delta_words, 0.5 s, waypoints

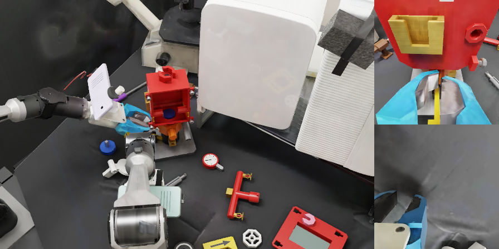R -98 1091 589, -3 100 -2, -100 -3 1, 29. L -112 1019 827, 84 50 19, 22 0 -98, 9. Camera 1119, 0 78 63, 100 0 0

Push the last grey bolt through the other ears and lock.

R right 5 up 5 ccw 23 tipright 9 open 1 L right 1 down 1 away 1 tipaway 0 close 9
